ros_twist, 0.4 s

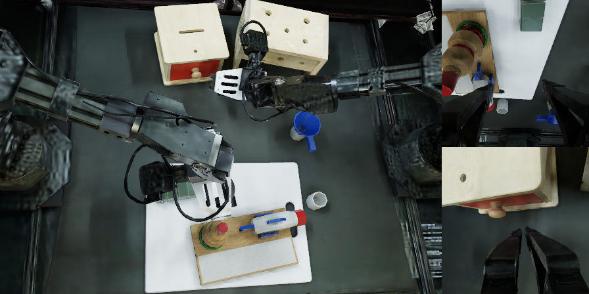R 179 47 65, 52 42 -75, 14 -90 -41, 3. L -87 76 159, 3 -18 -98, 99 15 0, 56. Camera -252 200 863, 32 -18 -93, -6 -98 17

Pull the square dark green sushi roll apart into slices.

right_twist: {linear: {x: 0.000, y: 0.000, z: 0.000}, angular: {x: 0.00, y: 0.00, z: 0.00}}
right_gripper: {position: 0.002}
left_twist: {linear: {x: 0.013, y: 0.088, z: -0.065}, angular: {x: -0.24, y: -0.03, z: -0.01}}
left_gripper: {position: 0.056}
